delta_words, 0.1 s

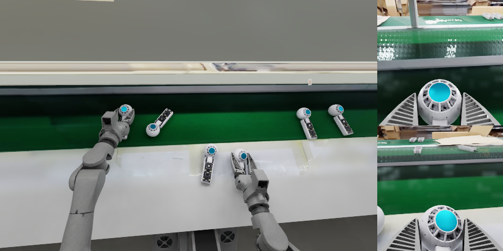R 283 712 191, 2 47 88, 100 1 -3, 66. L -270 732 416, 1 47 88, 100 -1 -1, 65. Camera 758, 6 90 43, 100 -7 0

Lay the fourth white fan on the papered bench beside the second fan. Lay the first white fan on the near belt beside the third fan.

R left 1 down 7 near 2 tipaway 0 close 40 L up 1 away 2 tipaway 0 close 40
